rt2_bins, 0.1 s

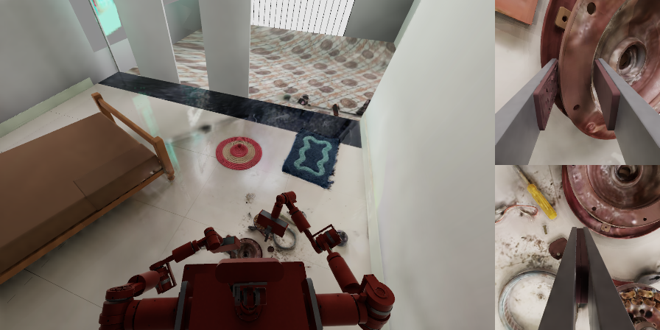R 401 -129 140, -27 18 -94, 56 83 -1, 0. L 354 61 61, -1 -37 -93, 1 -93 37, 27. Camera -102 21 1324, 67 -4 -74, -3 -100 2

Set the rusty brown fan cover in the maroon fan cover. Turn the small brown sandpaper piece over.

0 128 128 128 128 128 128 255 128 128 127 128 128 128 255
